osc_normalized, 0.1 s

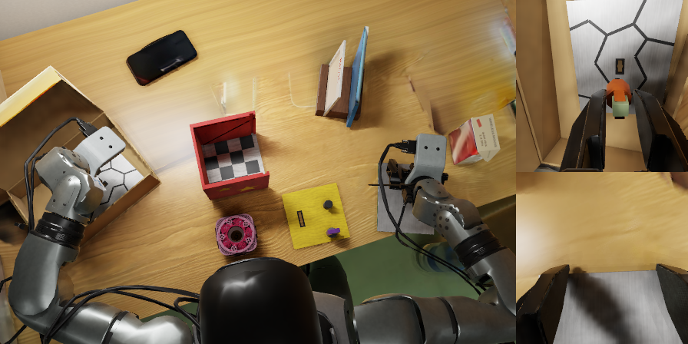R 245 -304 16, 57 -14 -81, -26 -96 -2, 61. L 293 276 78, 10 4 -99, -79 -60 -10, 17. Camera 97 10 942, 19 -3 -98, -15 -99 0

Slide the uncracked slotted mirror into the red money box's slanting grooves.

[-0.017, -0.003, 0.001, -0.003, -0.001, -0.020, -0.51, 0.000, 0.000, 0.000, 0.000, 0.000, 0.000, 1.00]
